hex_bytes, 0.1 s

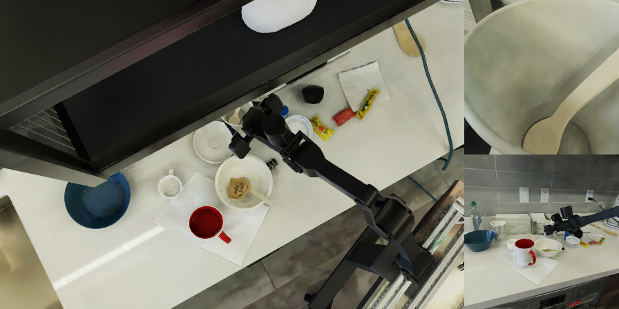R 18 1289 285, -68 49 54, 62 1 78, 75. Camera 1358, 0 99 14, 100 0 0

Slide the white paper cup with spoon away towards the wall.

7EF7F480D80080080024C
